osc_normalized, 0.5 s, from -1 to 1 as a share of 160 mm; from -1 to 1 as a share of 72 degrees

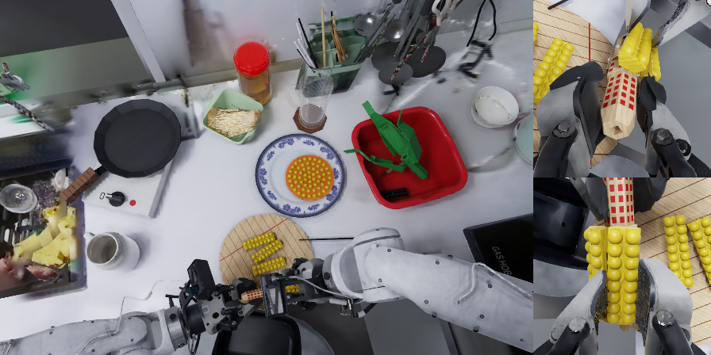R 246 -36 92, -21 57 -79, 95 32 -2, 20. L 225 19 74, 51 -85 -15, -72 -51 48, 21. Camera 218 -6 841, 32 5 -95, 16 -99 0

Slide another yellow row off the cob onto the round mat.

[0.108, 0.060, -0.007, -0.018, -0.011, 0.032, 1.00, 0.002, 0.001, -0.005, 0.000, 0.000, 0.000, 1.00]
